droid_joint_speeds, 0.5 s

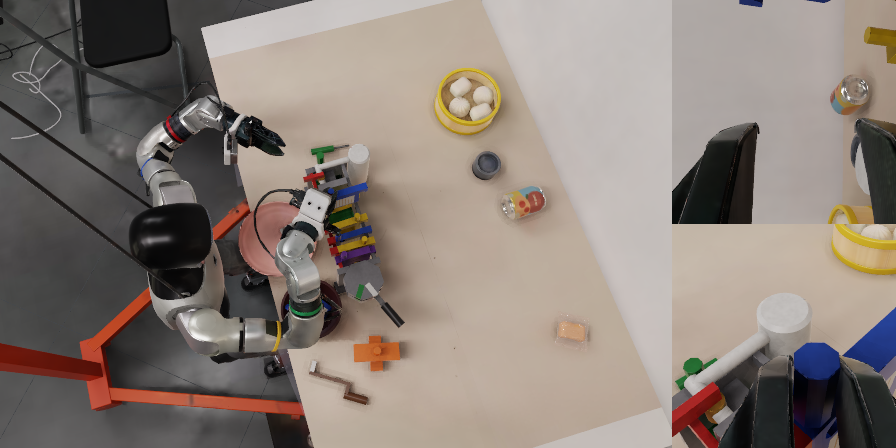R joints -85 -25 18 -10 112 68 -54, 315 74 291, 61 71 -35, 76 -65 -1, 12. L joints 18 57 46 -12 -15 -49 -46, 232 217 245, 74 -67 -9, -18 -7 -98, 31. Camera 224 -340 1413, 7 29 -95, 97 -24 0

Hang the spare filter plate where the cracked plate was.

[0.42, 0.10, 0.03, -0.29, -0.42, -0.02, 0.21, 1.00, 0.00, 0.00, 0.00, 0.00, 0.00, 0.00, 0.00, 0.63]
